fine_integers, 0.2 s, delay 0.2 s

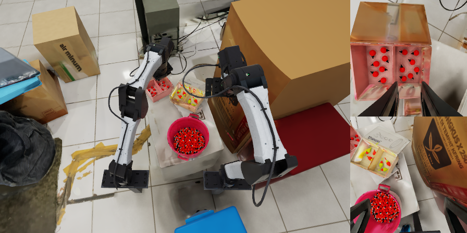R 276 -178 304, 48 -1 -88, -2 -100 0, 98. L 503 83 110, 27 7 -96, 59 -80 10, 31. Camera -165 -15 914, 47 2 -88, 2 -100 -2
27609,-17788,30418,30377,-243,7699,9820,50256,8292,11037,29334,9783,4329,3071

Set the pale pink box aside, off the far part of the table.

27604,-17791,30420,30376,-244,7698,9820,49827,10186,9422,30373,9519,3925,2946
